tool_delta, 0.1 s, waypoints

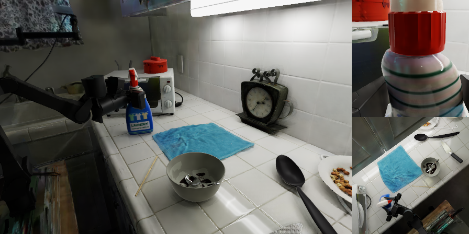R -164 218 791, 54 -2 84, 84 0 -54, 48. Camera 388, -2 38 92, 100 5 0

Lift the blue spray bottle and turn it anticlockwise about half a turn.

R500499501500499500525
